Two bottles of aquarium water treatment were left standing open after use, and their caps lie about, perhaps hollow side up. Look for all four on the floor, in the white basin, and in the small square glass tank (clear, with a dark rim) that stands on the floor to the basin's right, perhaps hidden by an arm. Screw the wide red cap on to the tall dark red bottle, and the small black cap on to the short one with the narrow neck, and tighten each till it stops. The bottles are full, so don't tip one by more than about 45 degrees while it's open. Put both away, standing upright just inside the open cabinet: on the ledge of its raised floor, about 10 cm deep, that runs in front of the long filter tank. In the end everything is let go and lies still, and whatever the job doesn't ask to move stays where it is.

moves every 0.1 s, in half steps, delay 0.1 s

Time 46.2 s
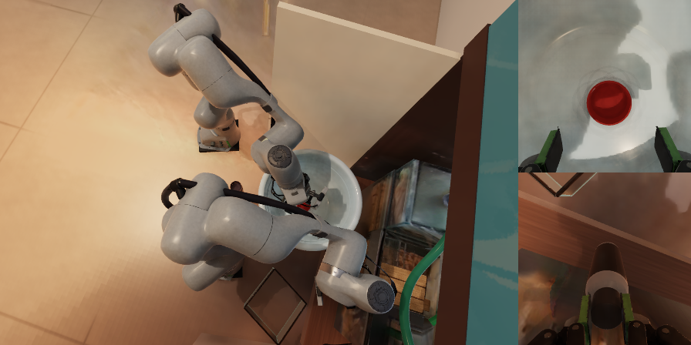C573 R570762229499600500488500599030e464664274 L540761303530594483451500413088e447661398

R509514490496498501490 L518528486
R511512490 L518526484
R510510492 L521528482
R513510491 L521530480
R513510491 L521532480
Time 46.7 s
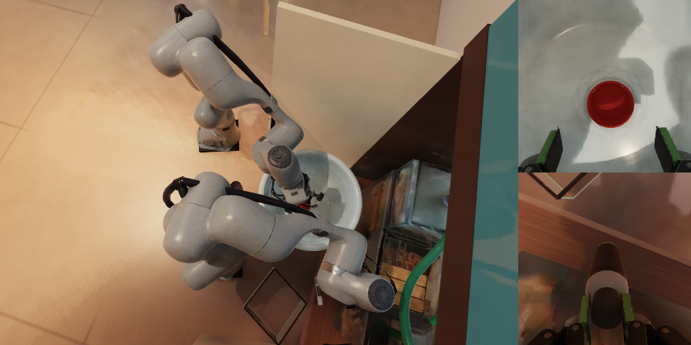C573 R570764229498600499488501599030e465664274 L540764303530594483451499413088e448661397

R513510491 L523534481
R513512491 L523534481
R511514490e516504510 L523534481
R511516490e518504510 L523534481
R511516490 L523534481
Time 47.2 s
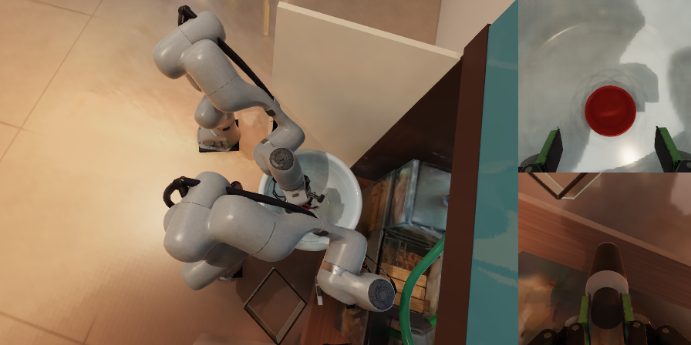C573 R570764229497600499488501599030e465664275 L541767303529594482451499413088e451661396

R512512493 L521530482
R514512495 L521530482
R513514497 L521530482
R513518497 L521530482
R511520496 L519528482
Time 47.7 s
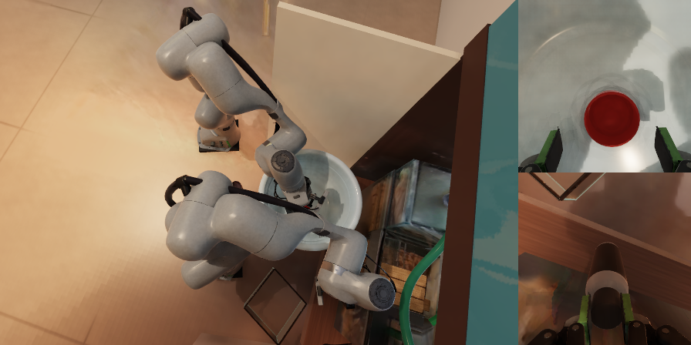C573 R570765228497600498488502599030e466664275 L543770302529594483451499413088e454661394

R511524496 L517524481
R511526496e517502508 L514520483
R511528496e519502507 L514516483
R512528495 L514514483
R510526494 L514512483
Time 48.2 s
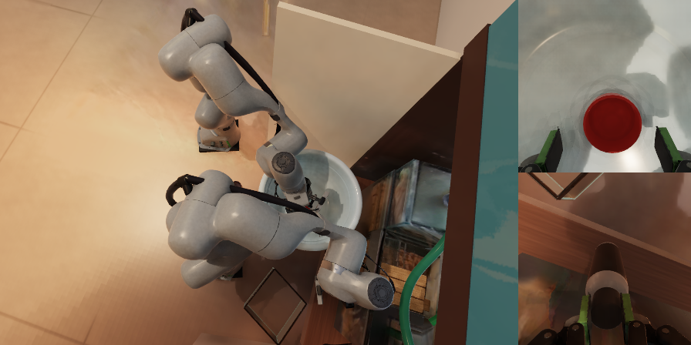C573 R570767229497600498488502599030e467664276 L543772302529594483451499413088e456661393

R509526496 L512512484
R511528496 L509508488
R511530496503498495490 L509502490
R511530496503498495490 L506498493
R513532497505498495490 L503496497
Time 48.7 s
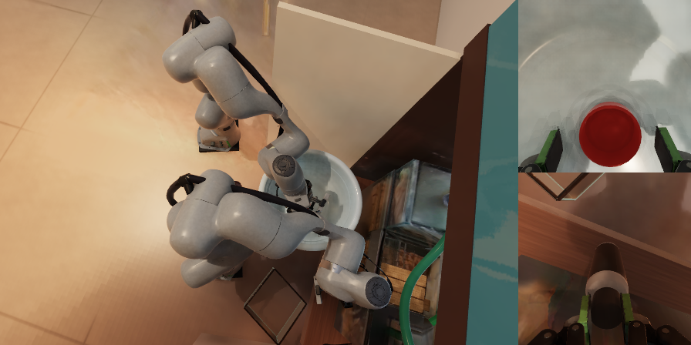C573 R570770228497600497489503599030e468665276 L545774300530594482451499413088e458661392

R513532497 L500496500
R515530497505498497490e524500495 L498496501
R515534499505498497490e526500494 L497498503
R500500500500500500490 L500500500
R500500500
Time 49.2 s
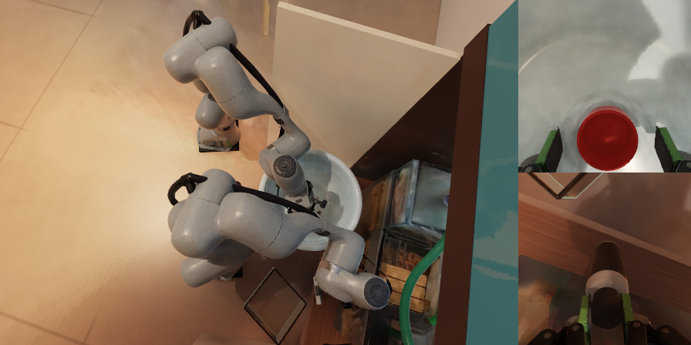C573 R570771228498600497489503599030e469665277 L545774299530594482451499413088e459661392

hold
hold
hold
Re499498494
Re499498494
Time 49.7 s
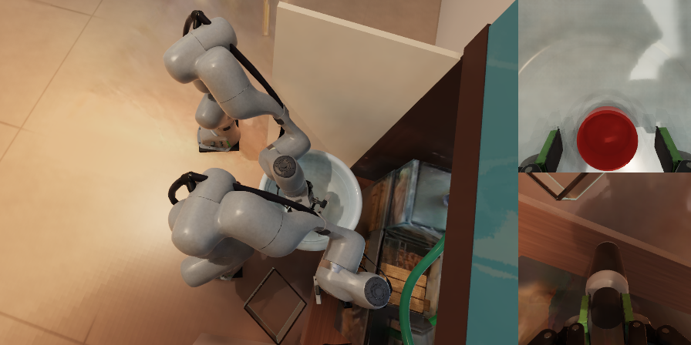C573 R570771228497600496489503599030e469665278 L545774299530594482451499413088e459661392

hold
hold
R502500499500500498529 L500500500500500500460
R502500499500500498529 L500500500500500500460
R502502500500500498529 L500500500500500500460
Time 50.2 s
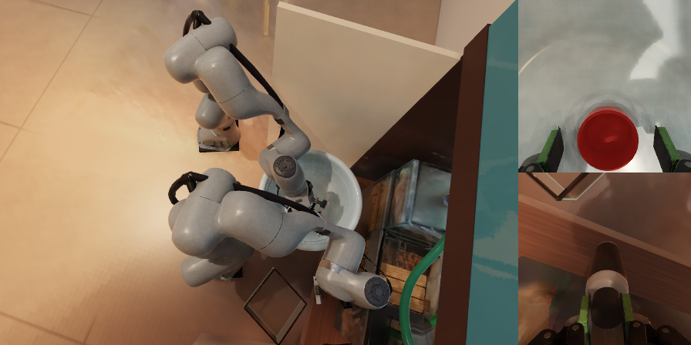C573 R570770228497600496489503599033e469665278 L545774299530594482451500413078e459661392

R502502500500498498523 L500500500500500500460
R501504502500498500509 L500500500500500500460
R501504504 L498502500500500500460
R500506502 L498502500500500500460
R500506500
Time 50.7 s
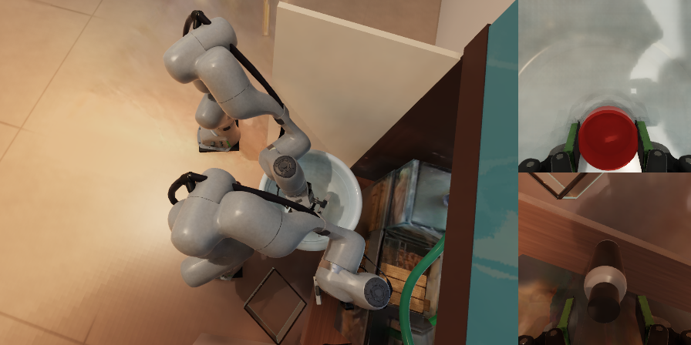C573 R570770228498600497489503599059e468665278 L545774299530594482451500413054e459661392

R500506500
R499506498
R499506498
R499506498
R500504500
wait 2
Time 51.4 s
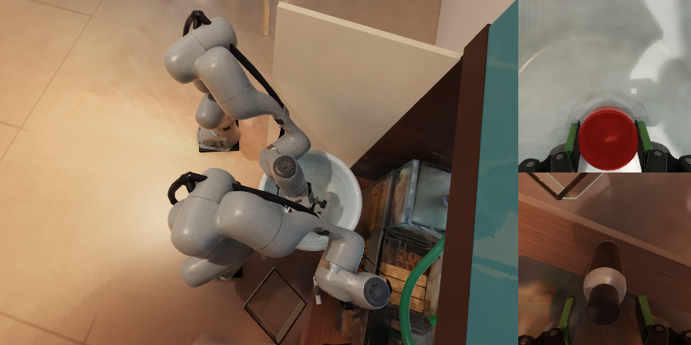C573 R570770228498600497489503599059e468665278 L545774299530594482451500413054e459661392

hold
R497456503 L500454500
R492412506500500498500 L500408500
R477374519510494492500 L493368496492496500490
R460348531517488488500 L483340494484492498490
R450358546527482480500 L468350495478488497490
R447378557533480475500 L458372496474486498490
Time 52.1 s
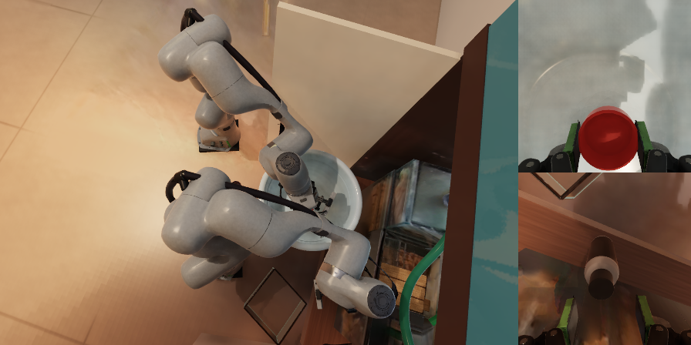C573 R569759228499600501487499599059e464665279 L547762297531593482454498411054e455661393

R450404562537476474500 L456400496471486499490
R452422565539476472500 L458418496471484501490
R454438565541474473500 L459434499470482503490
R456444565541474473500 L461440499468480503490
R458446566542474471500 L461442499467480502490
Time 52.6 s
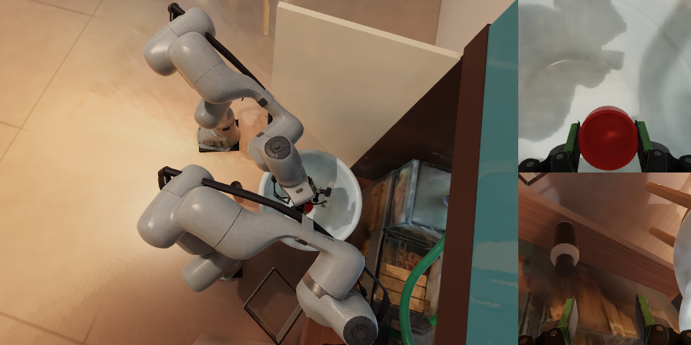C573 R560741237512596527470478593059e450668281 L542742293535589471464484408054e443662400

R459444568542474471500 L463440501465480500490
R459444570542474471500 L462440503465482500490
R459442570542474469500 L462440505465482502490
R459442570542474469500 L462440505465482502490
R459442570543474467500 L464440506465482502490
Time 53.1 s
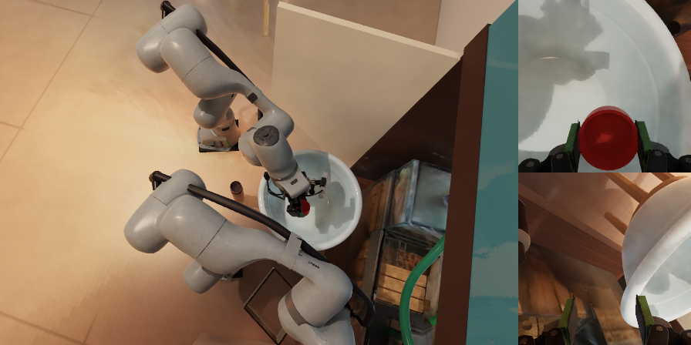C573 R554733246518583553451461578059e443668278 L537733290538583460475467409054e436664404

R459440570543474467500 L464442506465482502490
R459440570543474467500 L464442506464482504490
R457438570541474467500 L466442506462484503490
R457436570541474467500 L465442508462484503490
R457436568543474467500 L465442510462484503490
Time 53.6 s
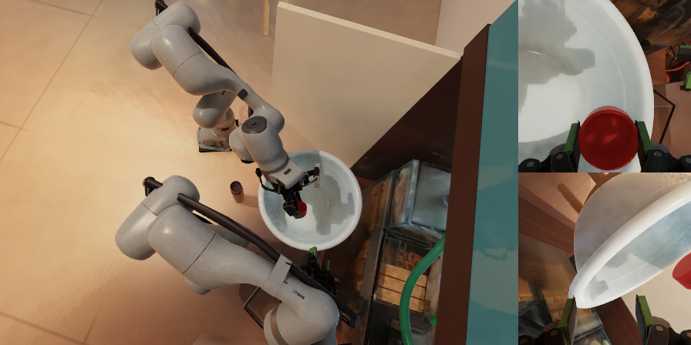C573 R547726255519563575433452557059e439668274 L533724287542575449486450414054e431665408

R457434568543476465500 L465442510464484504490
R456434564543476465500 L466442512464484506490
R457434560545476466500 L466440512462484505490
R456434555545476467500 L466442512462486505490
R457434551545476467500 L466442512462486505490
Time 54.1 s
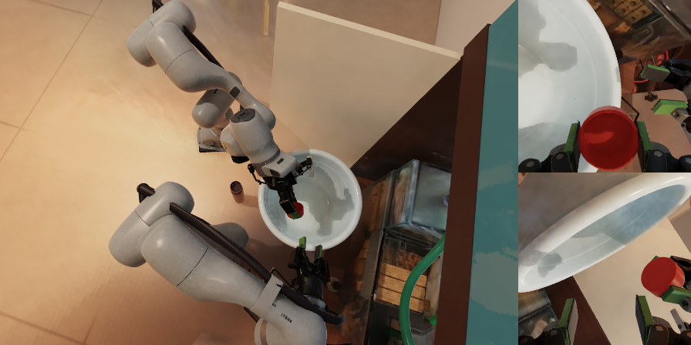C573 R539719264514539591418453533059e436668270 L529715285546565440496434425054e427667413

R459434544547476468500 L466444512462486505490
R460434538549476468500 L466444514462486505490
R461434528549476468500 L466446514464486506490
R462434522551476469500e512486449 L466446514464486506490
R463432516551478469500e519486447 L467446517464486506490
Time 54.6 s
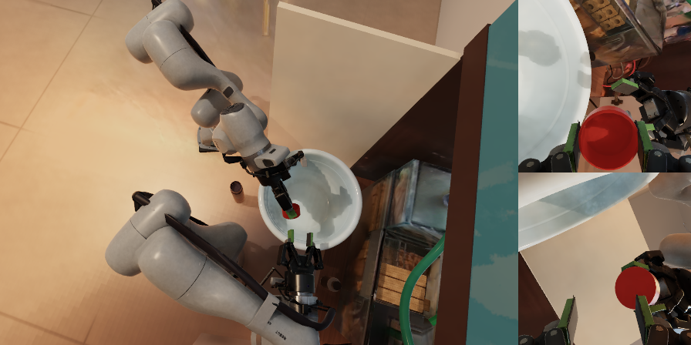C573 R530711271504513599408462508059e435668264 L525706283549553431504420441054e424669416

R464432514551478469500 L467446517462486505490
R463432510551478469500 L467446517462488505490
R462432505551476469500 L467448517461488507490
R464430497551476469500 L469448517461488507490
R466430494551476469500 L469448517463488508490
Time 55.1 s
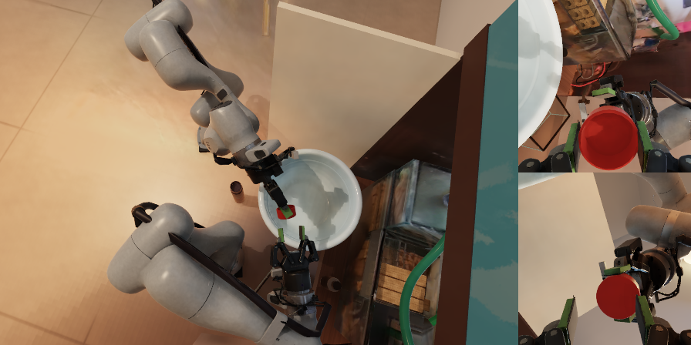C573 R522703273488487598404478485059e439665255 L521697281553540425511409460054e423670419

R480444491538484478500 L476464521472492506490
R492456492526490486500 L484478523483494504490
R500464492515496489500 L492488527489496502490e484514523
R500466490511500490500 L495492528491496502490
R500466492509500490500 L495490528494496499490
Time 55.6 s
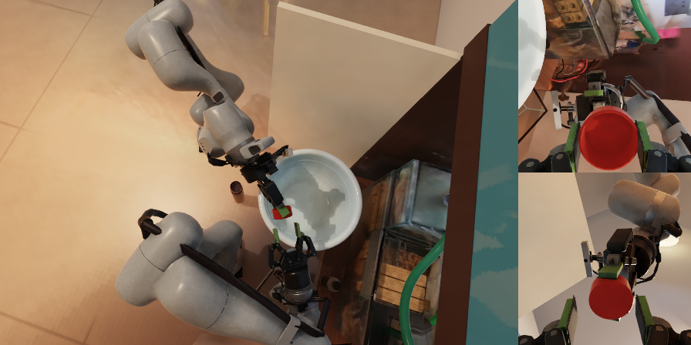C573 R519699273478472594404487474059e445663250 L518693280554533423516406471054e423670420

R500466492509500490500 L496490526
R499474494506500491500 L496492526
R501484496503500495500 L497494520
R500494500 L499498514
L499500506
